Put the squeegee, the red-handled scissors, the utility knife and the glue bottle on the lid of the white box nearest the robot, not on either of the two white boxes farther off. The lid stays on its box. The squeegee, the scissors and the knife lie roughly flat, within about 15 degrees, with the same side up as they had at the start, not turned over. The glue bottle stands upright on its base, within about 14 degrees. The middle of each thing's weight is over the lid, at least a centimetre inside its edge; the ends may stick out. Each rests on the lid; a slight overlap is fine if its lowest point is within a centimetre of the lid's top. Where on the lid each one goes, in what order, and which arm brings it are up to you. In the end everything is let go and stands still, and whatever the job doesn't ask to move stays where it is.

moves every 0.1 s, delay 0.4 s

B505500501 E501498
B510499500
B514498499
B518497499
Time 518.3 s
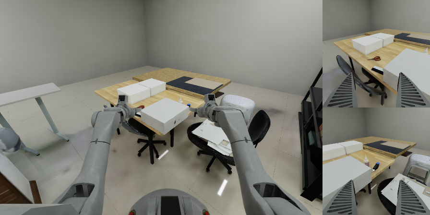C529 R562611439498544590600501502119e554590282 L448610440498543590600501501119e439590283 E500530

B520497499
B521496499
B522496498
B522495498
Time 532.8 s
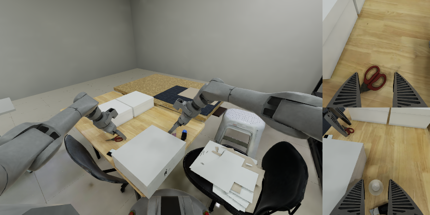C530 R515638417454585526549500587066e581557318 L428654421520591537588500452095e411552311 E500530

R500510499 L499500501
R500509499
R500509499 L499501501
R500510499 L499501501
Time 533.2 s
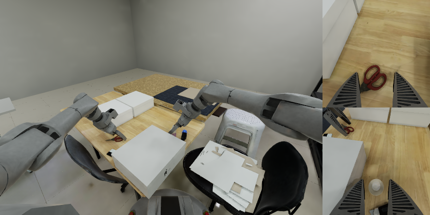C530 R516640417454585526549500587066e581558317 L427654421520591537588500453095e412552311 E500530

R500510499 L498501501
R501507499 L498501500
R501504499 L498501501
R501503499 L498502501
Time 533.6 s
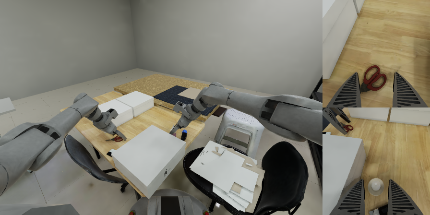C530 R515642417454585526549500587066e580559317 L428654421520591537588500452095e412552311 E500530

R500503499 L498502501
R500503500 L498502501
R500502500 L498502501
L498502501
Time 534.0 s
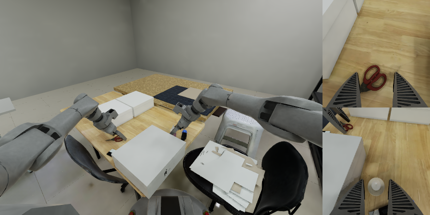C530 R515644417454585526549500587066e579559317 L428655421520591537588500453095e412552311 E500530

L499501501
L499501501
L498501501
L498501500
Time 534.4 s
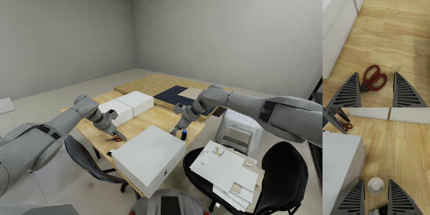C530 R516644417454585526550500587066e579559317 L427656421520591537588500453095e412552311 E500530

R500500500 L500500500
hold
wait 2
L498499500
L499498500
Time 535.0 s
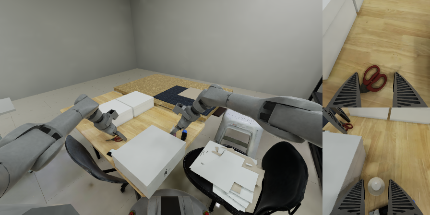C530 R515644417454585526550500587066e579559317 L428656421520591537588500452095e412553311 E500530

R500500500500500500495 L499498500500500500495
R500500500500500500495 L499499500500500500495
R500500500500500500492 L499499500500500500492
R500500500500500500492 L500499500500500500492
